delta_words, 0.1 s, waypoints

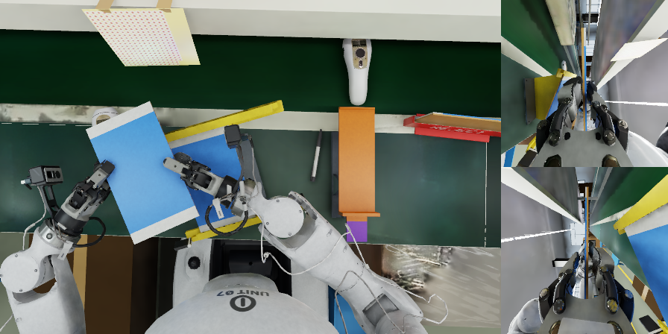R -167 704 27, -90 0 44, 0 100 0, 26. L -289 707 18, 59 1 81, -1 -100 1, 6. Camera 962, -1 100 3, 100 1 0

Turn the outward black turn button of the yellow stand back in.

R right 44 down 2 near 21 tipaway 0 open 1 L near 1 tipaway 0 close 6
